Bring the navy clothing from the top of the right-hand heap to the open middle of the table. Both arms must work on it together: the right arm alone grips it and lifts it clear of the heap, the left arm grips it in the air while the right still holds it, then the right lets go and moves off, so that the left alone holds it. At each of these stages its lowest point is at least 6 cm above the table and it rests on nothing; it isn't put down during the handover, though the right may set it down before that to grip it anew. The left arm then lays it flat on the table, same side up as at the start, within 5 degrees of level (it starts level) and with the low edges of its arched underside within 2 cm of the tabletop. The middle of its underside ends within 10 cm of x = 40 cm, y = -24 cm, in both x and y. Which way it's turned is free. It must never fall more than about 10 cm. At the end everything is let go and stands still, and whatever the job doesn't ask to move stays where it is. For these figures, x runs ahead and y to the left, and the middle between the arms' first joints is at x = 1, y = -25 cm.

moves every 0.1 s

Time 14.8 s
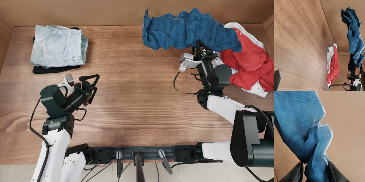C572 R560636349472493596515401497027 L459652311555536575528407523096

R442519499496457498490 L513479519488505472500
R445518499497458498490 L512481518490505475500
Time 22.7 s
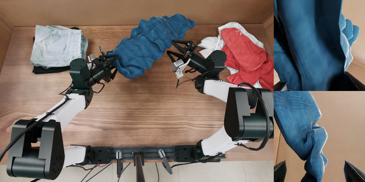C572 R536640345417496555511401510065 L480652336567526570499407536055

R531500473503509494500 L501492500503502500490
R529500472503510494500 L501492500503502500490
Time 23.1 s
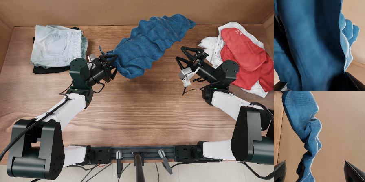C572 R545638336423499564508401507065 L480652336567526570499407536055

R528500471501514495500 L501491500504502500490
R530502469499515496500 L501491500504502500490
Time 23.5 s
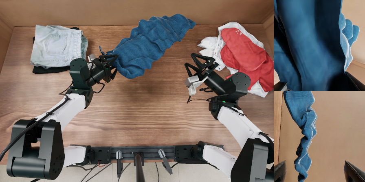C572 R553635327433501574507400507065 L480652336567526570499407536055

R528504468498517497500 L495493494506505502490
R526505471498516497500 L495494492506506502490
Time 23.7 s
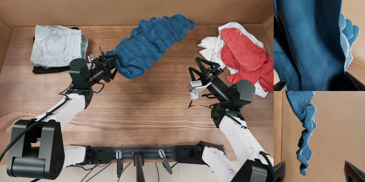C572 R557633322440502580507400507065 L480652336567526569499407536055

R526503470498517497500 L486498482509510505490
R527505468496518498500 L478503472511515508490
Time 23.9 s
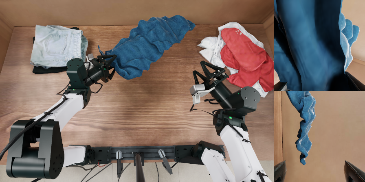C572 R560632317447504585508401509065 L476652335568526568502406534055

R522505475498514498500 L482503471511514507490
R516505484500510498500 L485504466514517508490
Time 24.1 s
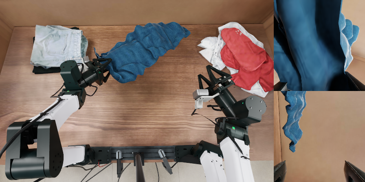C572 R563629312453501588507400505065 L472655333570528566507406533055

R512512489497508499500 L486504462516520508490
R511518491495507500500 L485504462515519508490
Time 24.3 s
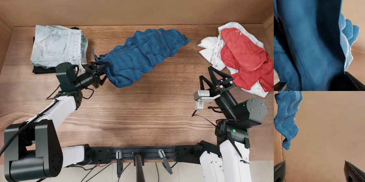C572 R564629311456503590508401507065 L468658329572529562512405530055

R509516494496505499500 L488511464516519507490
R506515497497503499500 L491515465517519507490
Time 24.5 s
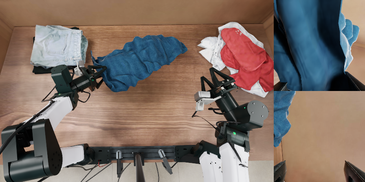C572 R565628310458502591507400505065 L465660325575530559518405525055

R505516498497502499500 L494516469515518505490
R504516498496502499500 L499527475512514503490
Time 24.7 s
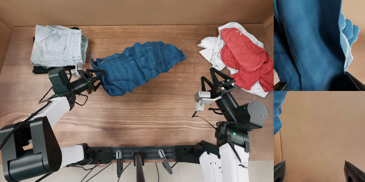C572 R565628310458502591507400505065 L463664323577531556524405520055

R504517498496501499500 L503534481510512500490
R504516498497501499500 L504530482506509498490
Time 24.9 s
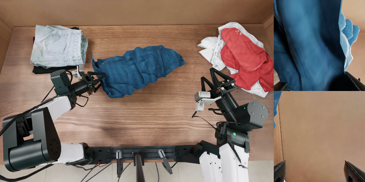C572 R565629310459502591507400506065 L463670322578530555527405515055

R504515499497501499500 L505530482503507497490
R503515499497501499500 L505525484504506496490
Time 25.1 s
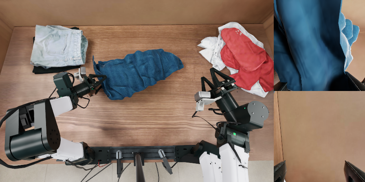C572 R565629310459502591507400506065 L463674322578530555528405512055

R503515499497501499500 L505524484502506495490
R503515499497501499500 L505523482499505495490
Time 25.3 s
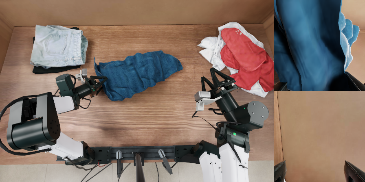C572 R565629310459502591507400506065 L463679322578530554528405512055

R503515499497501499500 L505517483500505495490
R503515498497500499500 L505514483501505496490
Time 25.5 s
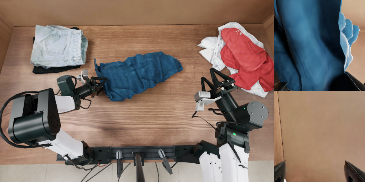C572 R565629310459503591508400506065 L463681322579529554527404511055

R503513499 L505514483499504496490
R501509499 L504514483499503497490
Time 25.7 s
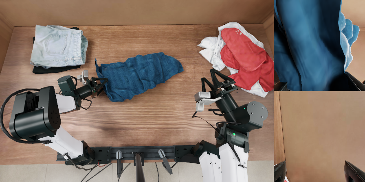C572 R566630310460503592507400507065 L463682322580527553526404510054

R500508499 L504513484499503498490
R500508499 L503514484498502498490
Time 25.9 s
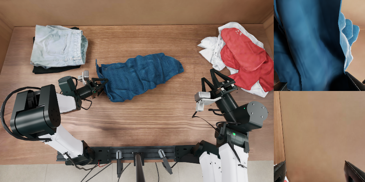C572 R566630310460504592507400507065 L463683322581526553525404510054

R500508499 L503515485
R500508499 L503516485
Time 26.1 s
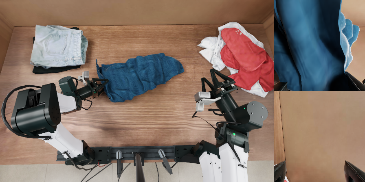C572 R566630310460504592507400507065 L463684322581526552524403509054

R500508499 L502514485
R500508499 L502512485
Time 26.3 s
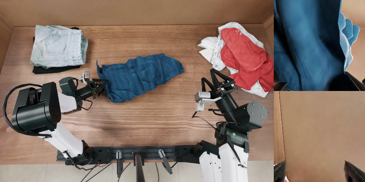C572 R566631310460504592507400507065 L463685322582525552524403510054

R499507499 L502510485
R500507499 L502510485
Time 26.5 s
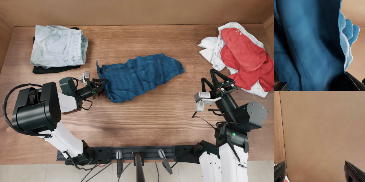C572 R566631310460504592507400507065 L463685321582525552524403510054

R499506499 L502510485
R499506499 L502510486
R499506499 L502510486
R499505499 L502510486
R499505499 L502510486
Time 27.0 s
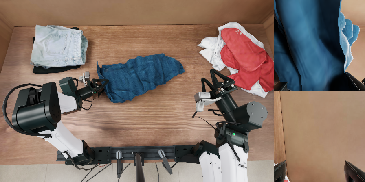C572 R566631310460504592507400507065 L464685321582525552523403510054

R499505499 L502510486
R499505499 L501508488
